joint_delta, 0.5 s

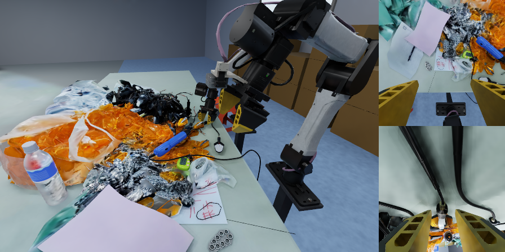R joints -23 76 30 -35 -21 116, 215 -256 21, 28 28 -92, -68 73 2, 41. L joints 12 77 97 -82 5 11, 276 274 312, 48 1 -88, 0 -100 -1, 94. Camera 421 641 503, -11 -87 -49, -99 13 -1

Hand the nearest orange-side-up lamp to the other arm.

R502502498503508502473
